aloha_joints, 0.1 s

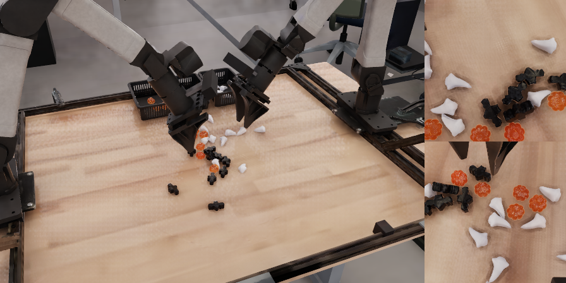R joints -13 92 38 2 -17 -21, 77 -130 37, -8 65 -76, 99 13 1, 34. L joints 3 114 70 -17 16 27, 36 37 34, -20 -49 -85, -93 38 0, 46. Camera -727 264 595, 77 -29 -57, -35 -94 0
[0.054, 1.986, 1.214, -0.304, 0.277, 0.467, 0.62, -0.220, 1.614, 0.667, 0.036, -0.288, -0.364, 0.46]

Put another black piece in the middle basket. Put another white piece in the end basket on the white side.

[0.054, 1.986, 1.214, -0.303, 0.276, 0.466, 0.64, -0.220, 1.614, 0.667, 0.037, -0.288, -0.364, 0.48]
